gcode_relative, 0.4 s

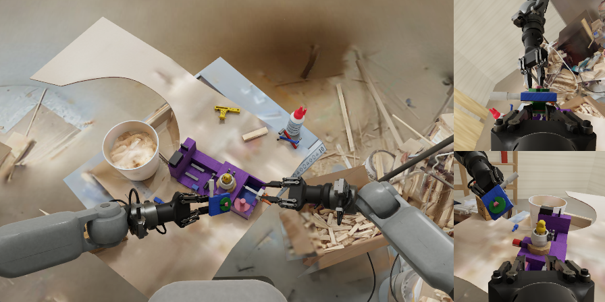R 422 -167 128, 24 87 -42, 97 -24 7, 35. L 380 -30 169, 29 -90 -33, -78 -1 -63, 22. Camera 70 -43 1113, 44 -2 -90, -3 -100 1

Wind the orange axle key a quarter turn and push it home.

T1 G91 G1 X-10.9 Y-40.3 Z-54.1 A5.4 B0.7 C-15.1 S34.3
T2 G91 G1 X23.0 Y-32.5 Z0.4 A24.2 B-36.1 C-15.0 S0.0
